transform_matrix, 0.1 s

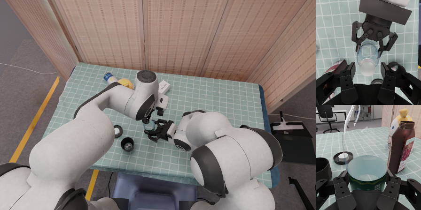R 442 46 90, 43 83 -34, 88 -47 -1, 61. L 442 46 232, 0 0 -100, -98 21 0, 49. Camera 63 7 1041, 48 -1 -88, 3 -100 2
right matrix: 0.166 0.885 0.435 0.442 0.299 -0.466 0.833 0.046 0.940 -0.008 -0.342 0.090; gripper: 0.061
left matrix: -0.207 -0.978 -0.002 0.442 -0.978 0.207 -0.001 0.046 0.002 0.002 -1.000 0.232; gripper: 0.049

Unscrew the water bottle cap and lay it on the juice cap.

right matrix: 0.167 0.885 0.435 0.442 0.300 -0.466 0.833 0.046 0.939 -0.008 -0.343 0.090; gripper: 0.022
left matrix: -0.207 -0.978 -0.002 0.442 -0.978 0.207 -0.001 0.045 0.002 0.002 -1.000 0.232; gripper: 0.045
